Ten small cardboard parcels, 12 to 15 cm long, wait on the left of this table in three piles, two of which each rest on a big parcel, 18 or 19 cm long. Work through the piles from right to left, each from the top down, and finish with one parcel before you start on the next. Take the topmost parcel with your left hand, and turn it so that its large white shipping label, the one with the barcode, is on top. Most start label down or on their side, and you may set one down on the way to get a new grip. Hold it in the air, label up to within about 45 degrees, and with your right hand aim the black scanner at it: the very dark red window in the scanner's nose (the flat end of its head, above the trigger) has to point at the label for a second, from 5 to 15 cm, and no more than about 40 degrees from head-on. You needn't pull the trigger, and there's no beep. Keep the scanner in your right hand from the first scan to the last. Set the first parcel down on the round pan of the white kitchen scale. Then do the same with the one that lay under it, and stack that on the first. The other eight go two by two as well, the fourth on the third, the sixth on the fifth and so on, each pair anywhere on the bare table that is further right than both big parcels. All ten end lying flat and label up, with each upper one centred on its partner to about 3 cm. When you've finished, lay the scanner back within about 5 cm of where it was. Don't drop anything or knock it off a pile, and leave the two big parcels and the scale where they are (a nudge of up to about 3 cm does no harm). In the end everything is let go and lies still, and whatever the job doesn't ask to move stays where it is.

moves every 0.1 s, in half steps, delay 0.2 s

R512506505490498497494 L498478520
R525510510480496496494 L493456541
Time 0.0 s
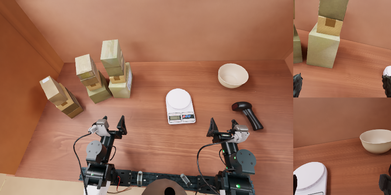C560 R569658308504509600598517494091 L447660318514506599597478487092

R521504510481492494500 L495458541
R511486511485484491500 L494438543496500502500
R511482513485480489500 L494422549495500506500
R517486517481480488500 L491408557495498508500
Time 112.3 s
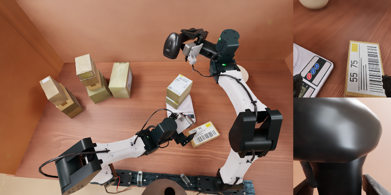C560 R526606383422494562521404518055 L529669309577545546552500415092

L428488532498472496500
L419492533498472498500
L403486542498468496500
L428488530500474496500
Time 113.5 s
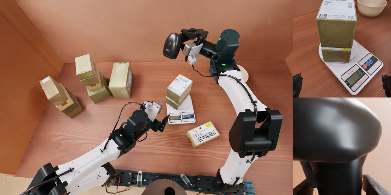C560 R526606383422494562521404518055 L497660326556541572580498439092

L435494520498480498500
L428494522498478498500
L414486529500474496500
L441486519500484496500
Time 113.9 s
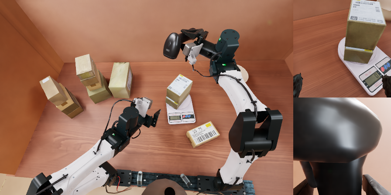C560 R526606383422494562521404518055 L488659330548541578586498448092

L443484519500484496500
L436480524500482496500
L420466531504478496500
L446462523506484496500
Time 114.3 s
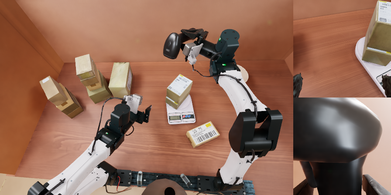C560 R526606383422494562521404518055 L475658335537543582592497460092

L448456523508486497500
L440458525506484497500
L423454533506478499500
L446460523506486499500
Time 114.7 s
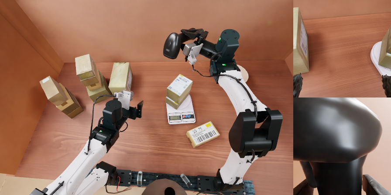C560 R526606383422494562521404518055 L467655338530542586595496469092

L446462523506486499500
L438466523504482500500
L424462531504478500500
L446470523504484500500
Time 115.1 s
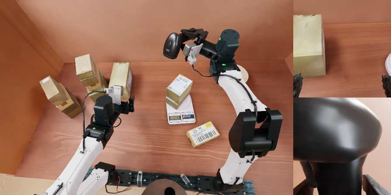C560 R526606383422494562521404518055 L457650343520540589598497479092

L446470521504484502500
L436468524502482502500
L420460531502478502500
L444468521504484502500
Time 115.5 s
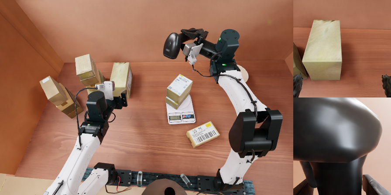C560 R526606383422494562521404518055 L447647347510540591599497490092

L444470521504484502500
L434468522504482502500
L418460529504476504500
L441468519504482502500
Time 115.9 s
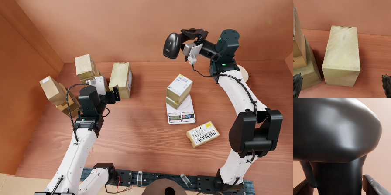C560 R526606383422494562521404518055 L437643351501539592600497500092

L439470519502482504500
L427468520502478504500
L416464525504474504500
L433470518502478504500
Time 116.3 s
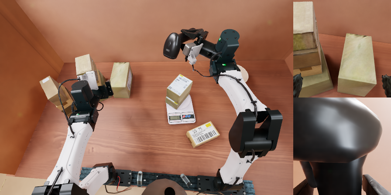C560 R526606383422494562521404518055 L426638356491537592599498511092

L443476513502480504500
L447476511502480504500
L445478511502480502500
L449478508502482502500
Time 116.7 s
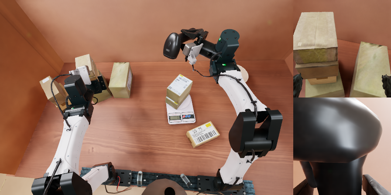C560 R526606383422494562521404518055 L419635360483536592598499519092

L454480506502484502500
L462482503502486500500
L464484503502486500500
L466486501502486500500
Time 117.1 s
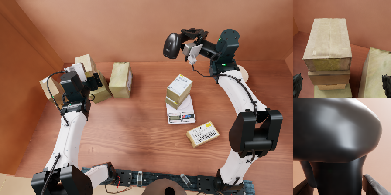C560 R526606383422494562521404518055 L415634361478536591597500523092

L466486501502486500500
L464486501502486500500
L470486501504488500500
L476488498502490500500
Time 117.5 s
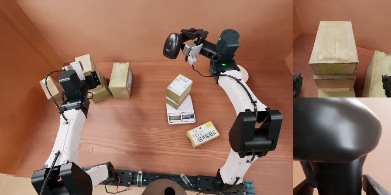C560 R526606383422494562521404518055 L412633363475535590596501526092

L480490496502492498500
L482488496504492498500
L482490496504494498500
L482490496502494498500
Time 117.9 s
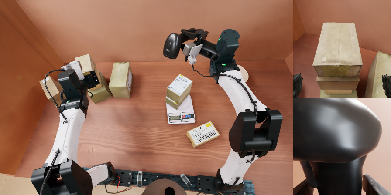C560 R526606383422494562521404518055 L411633363474535590596501527092

L486490497
L494492499
hold
hold
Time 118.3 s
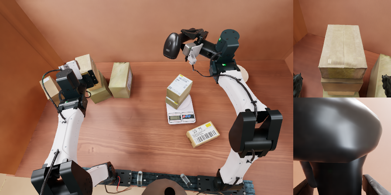C560 R526606383422494562521404518055 L410631362472535590596500530092

hold
hold
hold
hold
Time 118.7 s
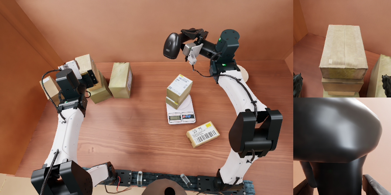C560 R526606383422494562521404518055 L409631363472535589595500530092

L492500529
L485500558502498502500
L482504566
L482510568
L484504566
L485500561504500502500
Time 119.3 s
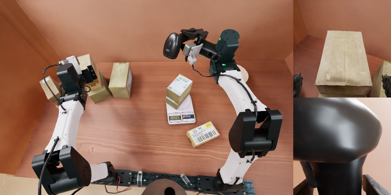C560 R526606383422494562521404518055 L406633372471535589595500531092

L488510547504500502500
L489516537504500504500
L491518531
L494514525
